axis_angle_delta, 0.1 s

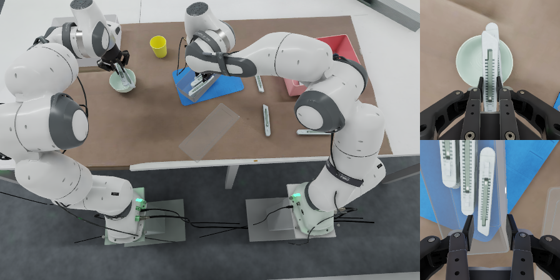R 501 51 115, 0 1 -100, -73 -69 -1, 41. L 545 403 120, 1 0 -100, 38 -92 1, 22. Camera -156 20 1026, 37 0 -93, -4 -100 -2

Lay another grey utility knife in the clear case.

right position: 0.1 -5.4 0.5; rotation: -0.17 0.07 0.98 5.6; gripper: 4.1
left position: -0.5 -3.4 0.5; rotation: 0.05 0.07 -1.00 7.6; gripper: 0.0
